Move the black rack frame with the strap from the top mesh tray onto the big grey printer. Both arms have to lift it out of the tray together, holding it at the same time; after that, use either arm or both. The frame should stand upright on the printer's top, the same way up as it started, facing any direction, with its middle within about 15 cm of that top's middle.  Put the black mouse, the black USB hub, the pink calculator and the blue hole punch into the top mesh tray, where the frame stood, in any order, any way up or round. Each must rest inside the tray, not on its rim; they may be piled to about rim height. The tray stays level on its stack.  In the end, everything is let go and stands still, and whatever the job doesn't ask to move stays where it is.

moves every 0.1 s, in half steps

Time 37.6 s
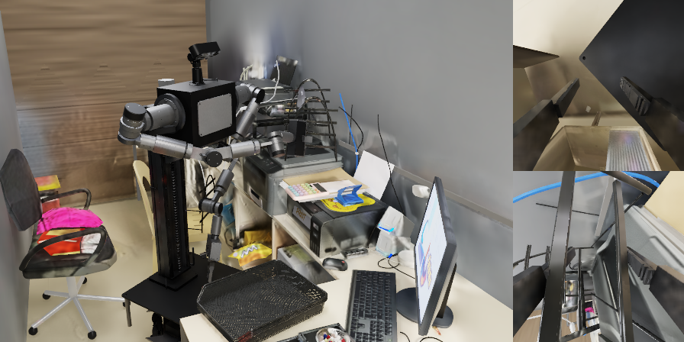C520 R566655775561528574493595469064e454645688 L447791698485595472479524595056e471676776

R502506503497498499490
R501506502
R501506502
R501506502
R501506502496498498490
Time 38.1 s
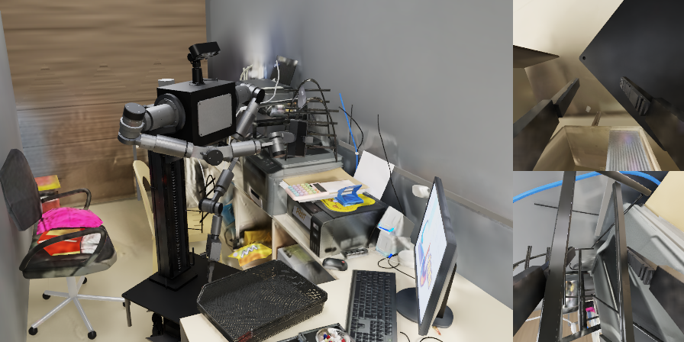C520 R566656775561529574492595470064e455644689 L447791698485595472479524595056e471676776

R501506502494498499490
R500504500495498496490
hold
hold
hold
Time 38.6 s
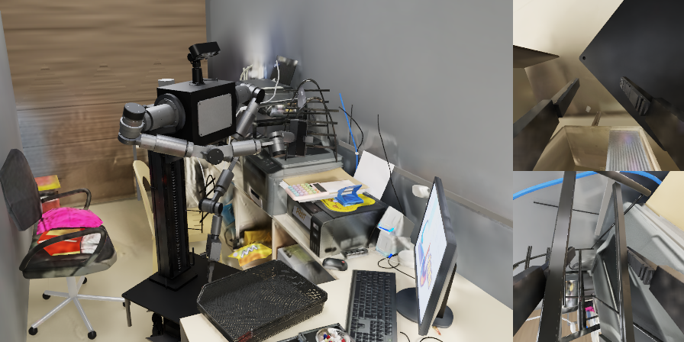C520 R566655776560529574493595469064e455643689 L447791698485595472479524595056e471676776

hold
hold
R500500500499500498521
R500500500499500498521
R500500500501500502517
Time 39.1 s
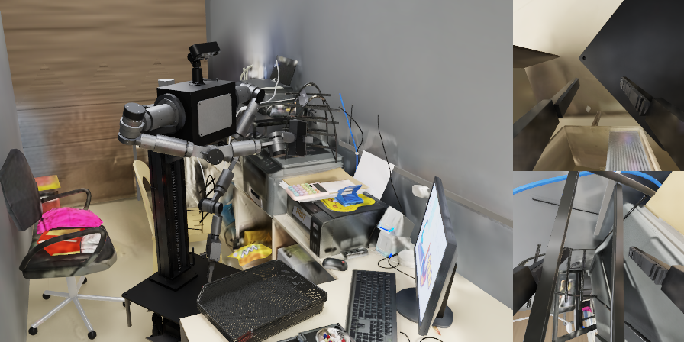C520 R566656776561529574495594467082e455643689 L447791698485595472479524595056e471676776

hold
hold
hold
hold
R492498491
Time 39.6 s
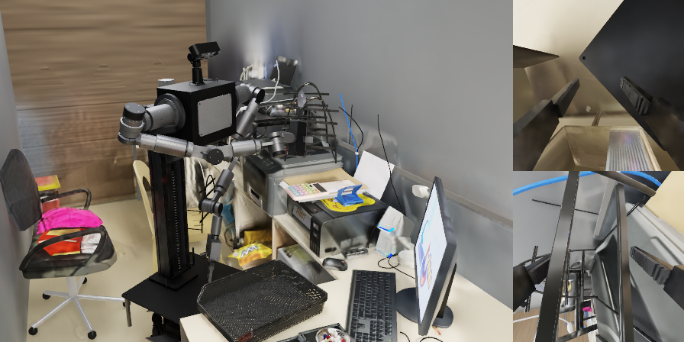C520 R566655776561529574494594468084e455644689 L447791698485595472479524595056e471676776

R486498483
R483498478
R483496478
R483494478
R491496487
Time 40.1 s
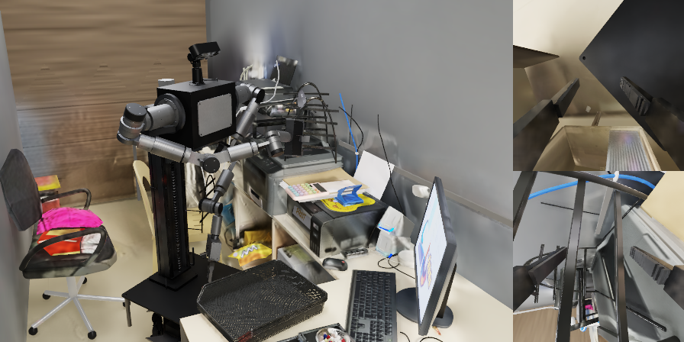C520 R562653771561529574494595468084e452650685 L447791698485595472479524595056e471676776

R491498487
R486494483
R483492478
R491496487
R491498487
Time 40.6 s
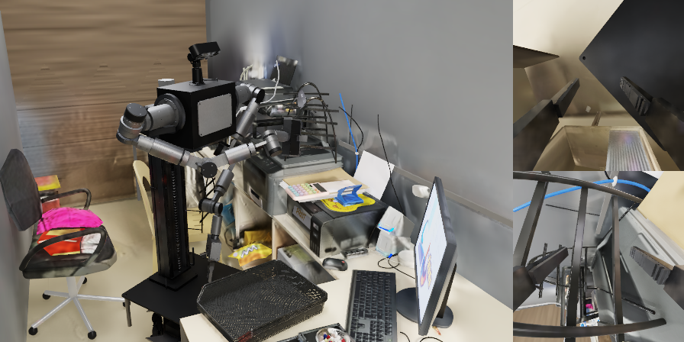C520 R559652767560529574494595468084e451654681 L447791698485595472479524595056e471676776

R485494481
R488494482e499512474
R479480473e501512466
R469466461
R469460458
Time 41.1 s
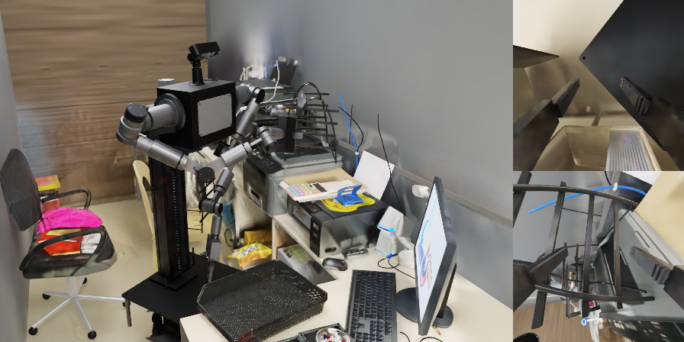C520 R552646760560529574494595468084e450658675 L447791698485595472479524595056e471676776

R472458461
R484474480
R497494495
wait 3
R502500499e502500499
R507500496501500497500e500500500
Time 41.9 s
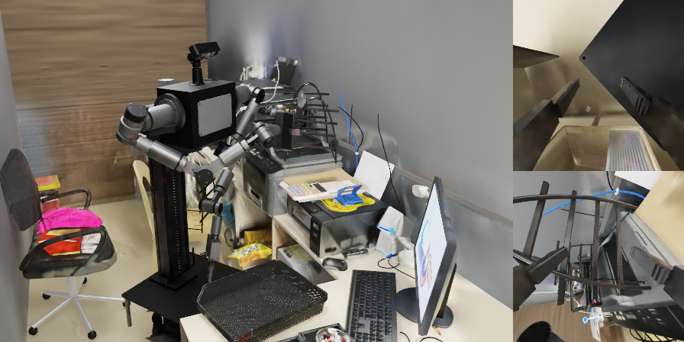C520 R550642756560529574495595468084e450659672 L447791698485595472479524595056e471676776

R512500492500500493500e497504499
R517500486501500490500e496504501
R523500480502500489500e496506501
R529502475501502487500e494506499
R533504470502502484500e493508500
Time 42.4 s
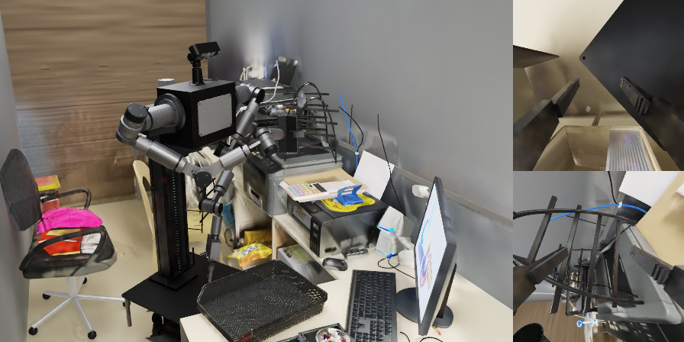C520 R556642751564522574505594467084e448660672 L447791698485595472479524595056e471676776

R536506464502504482500e490510499
R542512455500508483500e487512499
R545518448500510483500e488512501
R545522441499512481500e487512499
R545530434496516483500e487514499
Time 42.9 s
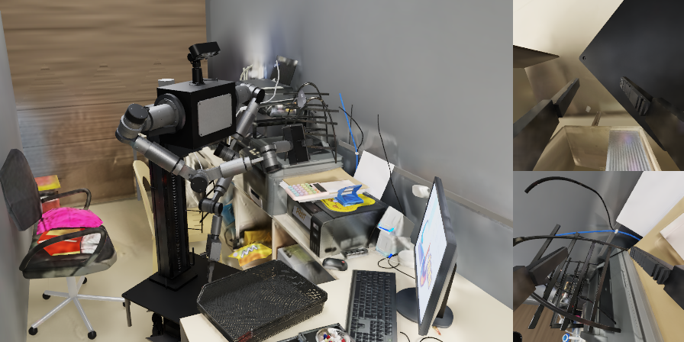C520 R567647738573511568519592465084e445663672 L447791698485595472479524595056e471676776

R546536428496518486500e487512499
R544544425494520487500e487512502
R540550420492520488500e486512500
R537558419491520489500e487512499
R531562421488522493500e487512499
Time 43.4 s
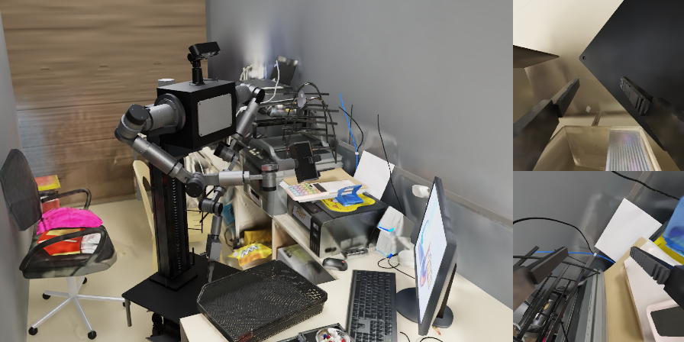C520 R578659717585507553522586453084e442666672 L447791698485595472479524595056e471676776

R525566423488522496500e486512500
R520568426486520497500e488510501
R515568432488518501500e488508501
R509562441489516502500e491508501
R504554449489514502500e491508501
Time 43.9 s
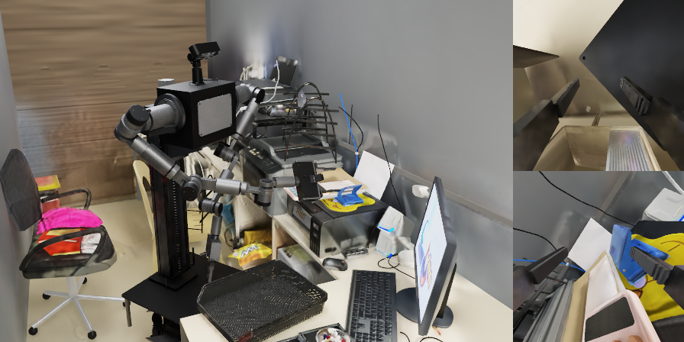C520 R582676700592511537515579440084e439668672 L447791698485595472479524595056e471676776

R501546458491510501500e493506500
R502534470494506502500e496504501
R500520483e497502499
R500508493e499502498
hold
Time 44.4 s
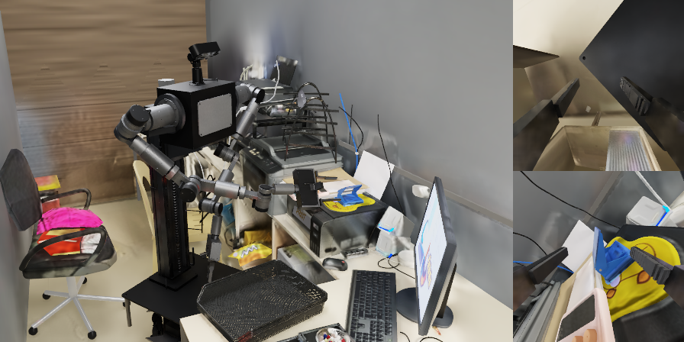C520 R582682694594513533511577437084e439669672 L447791698485595472479524595056e471676776

hold
hold
hold
R511500505500502500460
R519500507500502500460
R521498510500500500470
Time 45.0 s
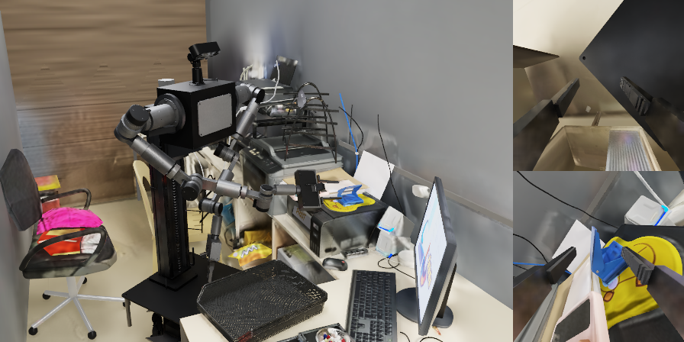C520 R585684694594514532510576436056e440667673 L447791698485595472479524595056e471676776

R520498508500498500484
R517496508500498500495
R515496504
R511498505
R511500505
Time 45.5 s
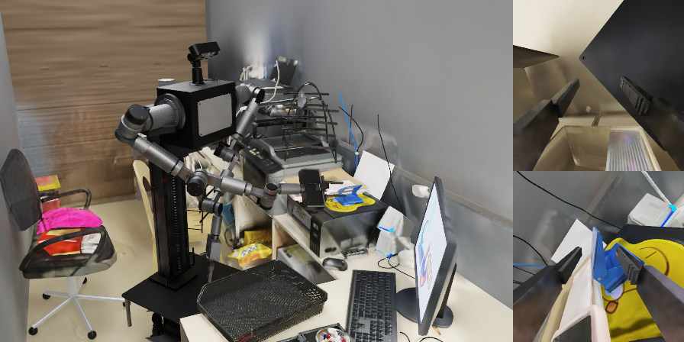C520 R588683696594514532511576436046e445663673 L447791698485595472479524595056e471676776

R511502505
R509500503
R509500503
R509500503
R508498504
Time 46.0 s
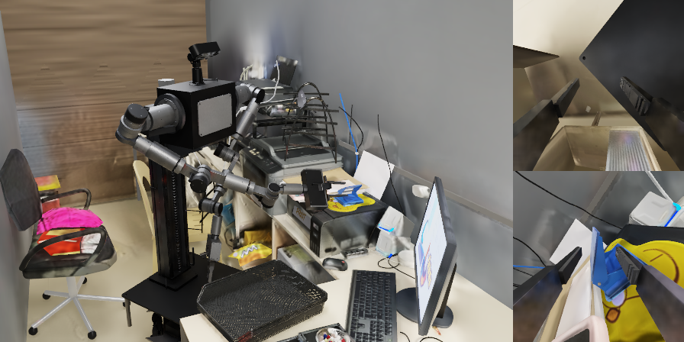C520 R591684697594514532511576436046e448659674 L447791698485595472479524595056e471676776

R507500503
R507500503
R507500503
R506500501
R504498502
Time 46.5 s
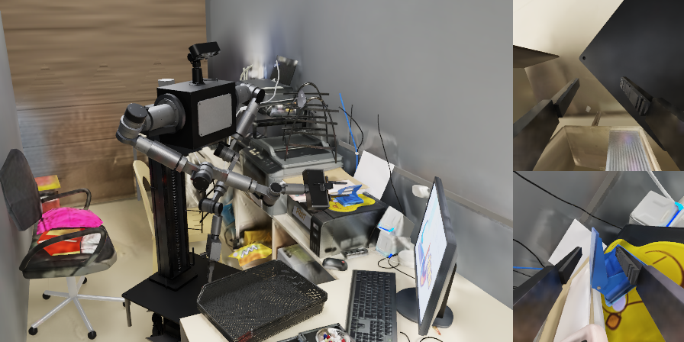C520 R592684697594514532511576436046e451656674 L447791698485595472479524595056e471676776

R504500502
R504500502
R506498501
R506500501
R504500502
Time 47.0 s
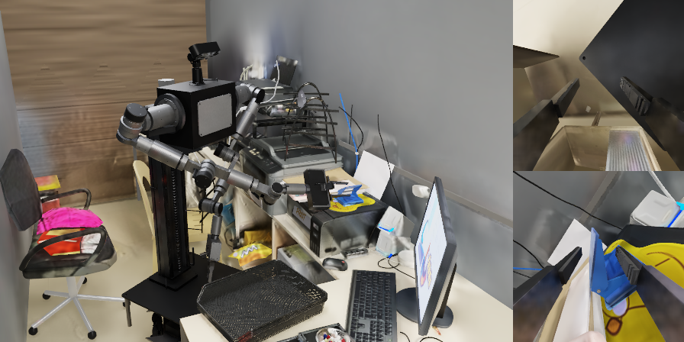C520 R594684697594514532511576436046e452654673 L447791698485595472479524595056e471676776

R504500502
R506500501
R507498503
R504498502
hold
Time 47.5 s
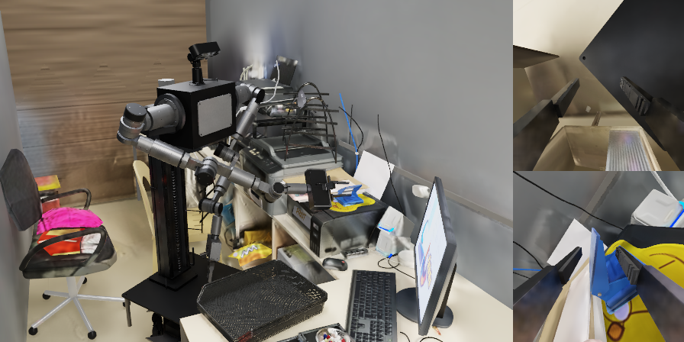C520 R595684698594514532511576436046e454651673 L447791698485595472479524595056e471676776

hold
hold
hold
R500500500500500500460
R500500500500500500460
R500500500500500500465
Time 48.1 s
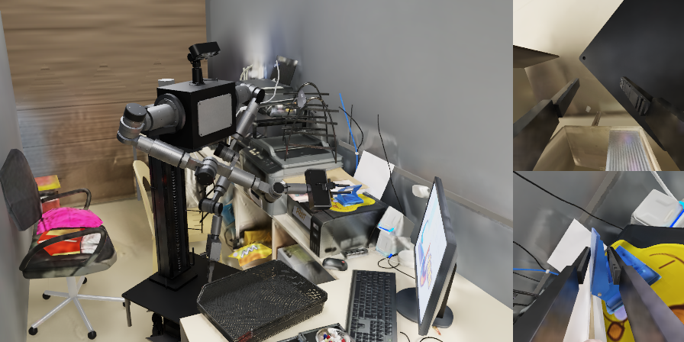C520 R595683698594513532511577437017e454651673 L447791698485595472479524595056e471676776

R500500500502500499478
R500502500500502500488
R500500500500500500488
R500502500500500500488
R500490500
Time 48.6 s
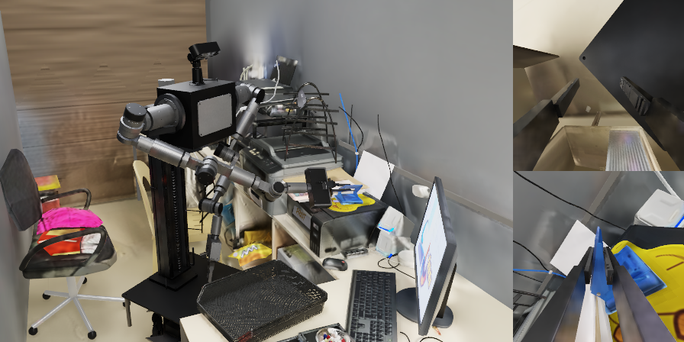C520 R595683699594513532511577437013e454651673 L447791698485595472479524595056e471676776

R499478498
R498464501
R498454501
R488442496
R477438491
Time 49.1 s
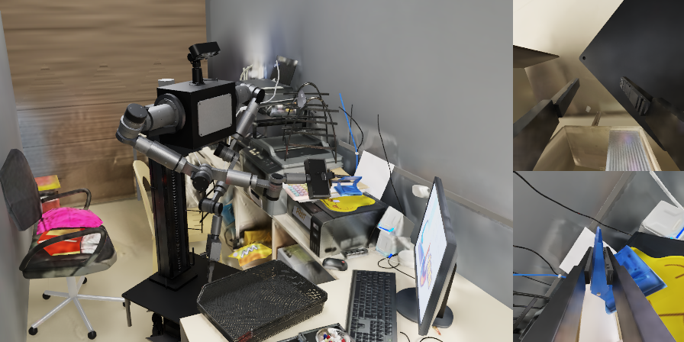C520 R593671698594513532510578438013e449659672 L447791698485595472479524595056e471676776

R458446485
R442454479
R453464462
R469468454497502502490
R474466447
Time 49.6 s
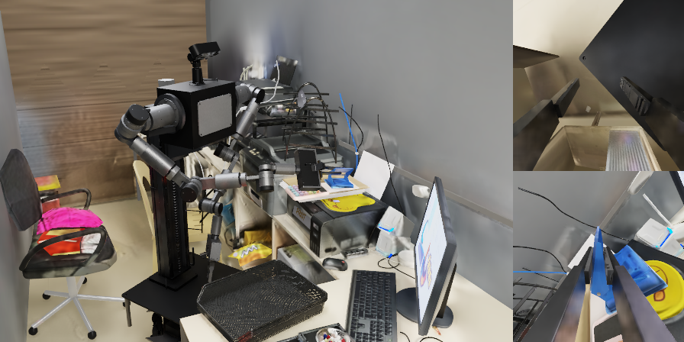C520 R582661690594515531509576436013e440668666 L447791698485595472479524595056e471676776

R474464447497502502490
R485478471
R497492492
R500498500
hold
